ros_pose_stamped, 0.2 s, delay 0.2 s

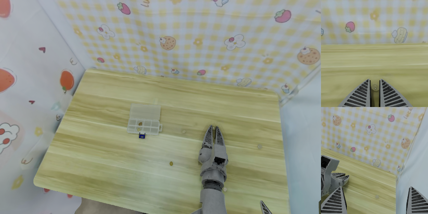R 370 -246 202, 94 3 -33, 13 -95 28, 118. L 617 -104 15, 91 -13 -40, -14 -99 0, 16. Camera 391 56 707, 41 10 -91, 10 -99 -7
right_pose: {position: {x: 0.3699, y: -0.2455, z: 0.2025}, orientation: {x: 0.805, y: 0.137, z: 0.572, w: 0.078}}
right_gripper: {position: 0.1183}
left_pose: {position: {x: 0.6169, y: -0.1043, z: 0.0149}, orientation: {x: 0.833, y: -0.060, z: 0.548, w: 0.039}}
left_gripper: {position: 0.0157}

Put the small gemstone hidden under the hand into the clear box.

left_pose: {position: {x: 0.6150, y: -0.1060, z: 0.0127}, orientation: {x: 0.834, y: -0.062, z: 0.547, w: 0.041}}
left_gripper: {position: 0.0047}
